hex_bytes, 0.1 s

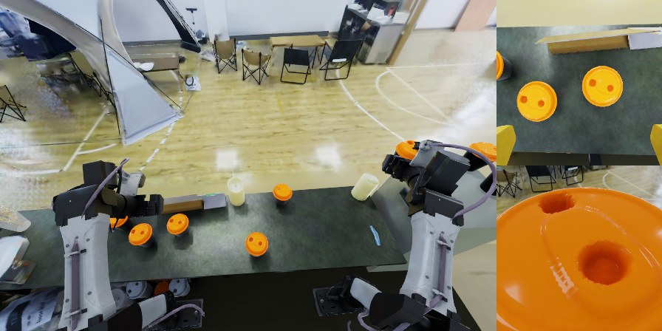R 499 479 414, 35 36 86, 93 0 -38, 72. L -353 553 304, -4 89 45, 100 0 8, 94. Camera 850, -1 76 65, 100 2 0

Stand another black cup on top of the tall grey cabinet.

81E88985D7957FB82D3E2800800800800800800000
